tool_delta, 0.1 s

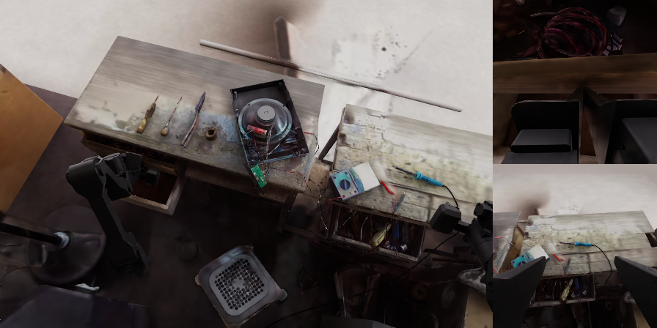R 535 762 211, 24 62 75, 95 1 -32, 86. L -417 1167 513, 7 71 70, 96 14 -24, 0. Camera 1062, 0 91 41, 100 0 0

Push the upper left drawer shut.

R500500500 L509501508500501499500
